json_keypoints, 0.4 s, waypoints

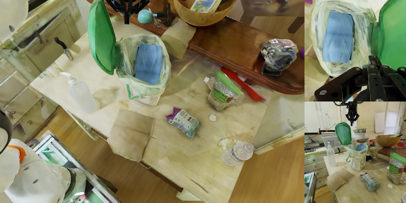R 512 71 418, -7 7 -100, -63 77 10, 0. Camera 176 -306 840, 35 28 -89, 64 -77 1
{"arm": {"points": [520.4, 62.7, 537.7, 518.5, 63.1, 417.3, 505.9, 78.4, 419.2]}}

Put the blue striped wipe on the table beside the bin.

{"arm": {"points": [544.6, 25.1, 513.9, 548.5, 20.1, 393.6, 536.5, 36.2, 394.2]}}
